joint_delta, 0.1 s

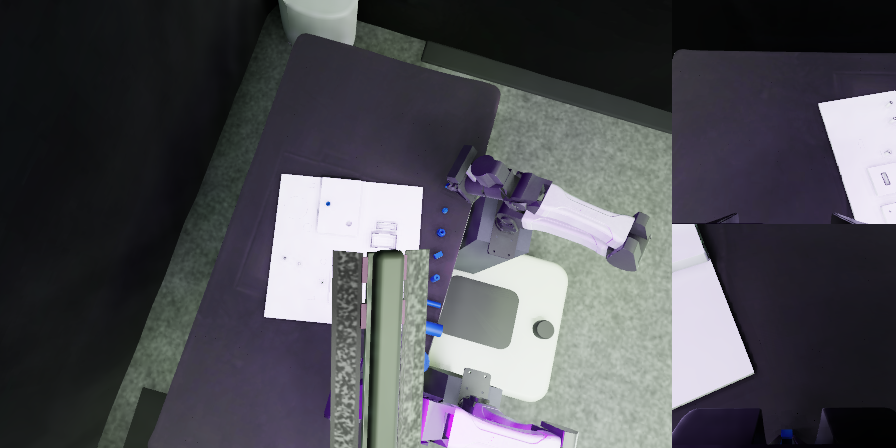R joints -15 27 16 -35 0 0, 169 -295 30, 67 -18 -72, -26 -96 0, 6. L joints 0 72 71 -41 1 1, 334 245 212, 74 -2 -68, -3 -100 0, 73. Camera 382 144 1338, 5 -20 -98, -97 -25 1

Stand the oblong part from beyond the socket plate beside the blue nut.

R501483478511500499494
